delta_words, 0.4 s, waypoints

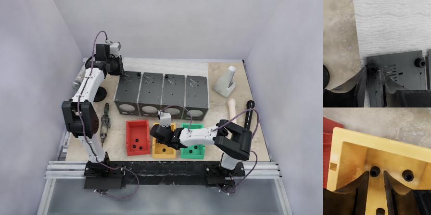R -1 944 323, -28 77 58, 96 17 23, 26. L -218 768 637, 25 69 68, 97 -18 -17, 19. Camera 970, 1 88 47, 100 -1 0

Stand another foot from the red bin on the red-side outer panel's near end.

R right 2 up 8 tipaway 0 close 14 L up 9 near 5 open 14
